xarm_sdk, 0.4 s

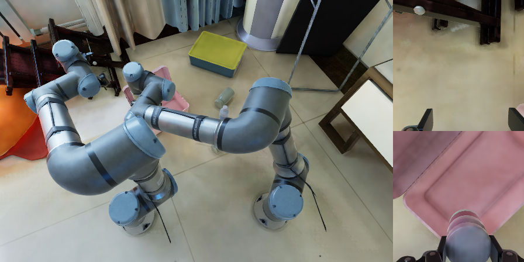R 441 241 149, 3 -1 -100, -16 -99 1, 51. L 515 476 241, 20 8 -98, 40 -92 0, 86. Camera -150 27 1075, 47 -1 -88, -3 -100 -1
right.set_servo_cartesian([441.4, 240.7, 148.7, 179.6, -1.9, -9.3])
right.set_gripper_position(498)
left.set_servo_cartesian([515.2, 475.7, 240.6, 179.8, -12.5, 23.4])
left.set_gripper_position(832)

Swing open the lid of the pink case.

right.set_servo_cartesian([439.3, 238.8, 91.9, 180.0, -4.4, -9.4])
right.set_gripper_position(110)
left.set_servo_cartesian([515.4, 475.7, 240.9, 179.8, -12.6, 23.4])
left.set_gripper_position(830)
